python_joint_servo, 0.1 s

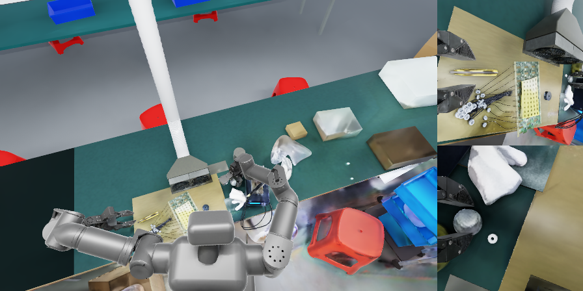R joints -84 -23 119 -68 -9 4 56, 508 -114 9, -2 3 -100, 76 64 0, 45. L joints 31 111 -53 -87 60 -57 -24, 230 454 114, 34 -62 -71, -88 -48 0, 43. Camera -86 -45 1424, 52 2 -85, 3 -100 -1
right.servo_j([-1.464, -0.410, 2.068, -1.188, -0.159, 0.075, 0.970])
right.gripper.move(0.045)
left.servo_j([0.539, 1.945, -0.917, -1.515, 1.043, -1.003, -0.421])
left.gripper.move(0.043)

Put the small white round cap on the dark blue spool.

right.servo_j([-1.507, -0.438, 2.062, -1.255, -0.168, 0.101, 0.996])
right.gripper.move(0.034)
